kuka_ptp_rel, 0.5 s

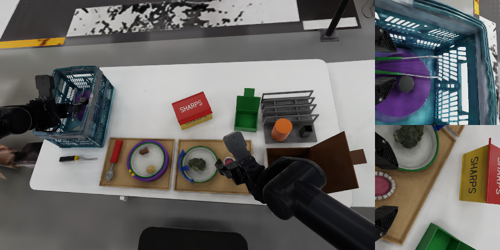R joints -14 -62 51 -112 -65 31 -20, 374 -214 47, 49 28 -82, 47 -89 -2, 58. L joints -76 49 -114 -65 109 13 23, 598 428 77, 57 16 -80, 8 -99 -14, 40. Camera 143 -205 858, 41 16 -90, 4 -99 -16

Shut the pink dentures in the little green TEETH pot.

R: PTP_REL {A1 0.59, A2 2.45, A3 1.03, A4 3.99, A5 2.05, A6 -2.11, A7 1.16}
R: GRIP(37.8)
L: GRIP(40.4)
